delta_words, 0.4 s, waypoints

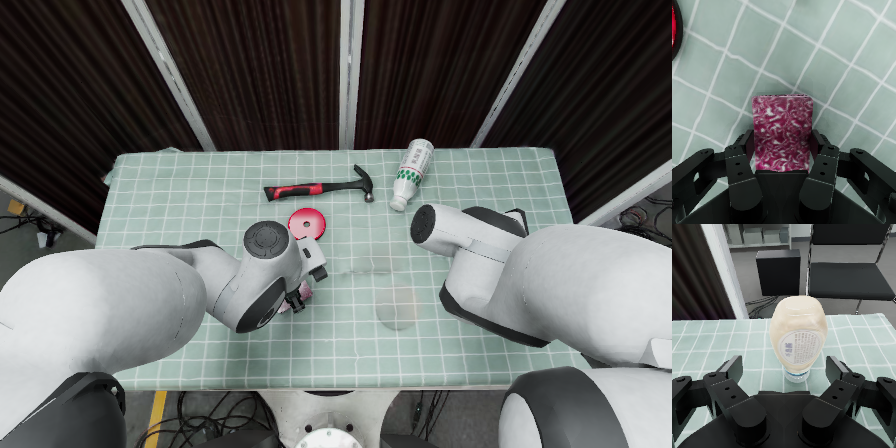R 413 778 275, 82 58 3, 0 5 -100, 85. L -105 870 218, 0 100 0, 48 0 -88, 55. Camera 895, 0 91 41, 100 0 0

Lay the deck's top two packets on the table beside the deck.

R left 131 down 24 away 65 tipaway 1 cw 9 tipleft 26 open 1 L close 10
